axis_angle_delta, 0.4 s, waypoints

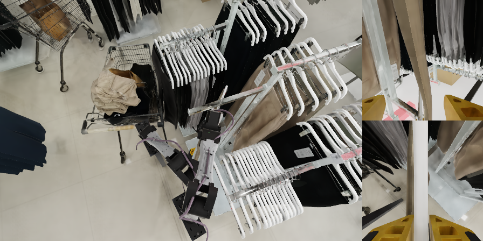R 298 79 1178, 38 31 -87, 62 -78 -1, 12. L 212 21 1033, 76 63 -15, -63 77 9, 53. Camera 11 -132 2122, 17 32 -93, 88 -48 0

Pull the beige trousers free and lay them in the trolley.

right position: 0.0 -0.3 0.1; rotation: -0.38 -0.31 -0.87 1.7; gripper: 0.0
left position: 0.1 -0.1 0.1; rotation: 0.95 0.30 0.01 0.5; gripper: 5.4
